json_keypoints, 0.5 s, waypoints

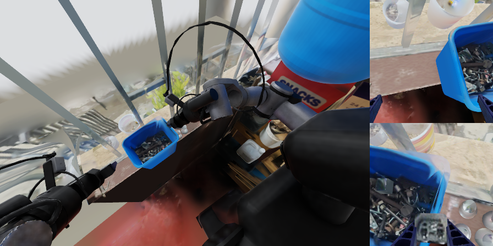R 470 136 199, 50 45 -74, 48 -86 -19, 30. L 391 448 244, 59 -28 -76, -7 -95 29, 103. Camera 157 239 733, 44 -26 -86, -51 -86 -1
{"right": {"points": [409.3, 82.7, 287.8, 457.8, 157.6, 203.8, 481.6, 115.1, 194.3]}, "left": {"points": [320.1, 481.1, 334.4, 386.8, 389.1, 261.7, 395.5, 506.7, 225.4]}}

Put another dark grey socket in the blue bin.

{"right": {"points": [396.3, 152.6, 290.5, 456.7, 213.0, 205.7, 464.6, 195.3, 201.0]}, "left": {"points": [320.1, 481.0, 334.4, 386.8, 389.0, 261.7, 395.5, 506.6, 225.5]}}
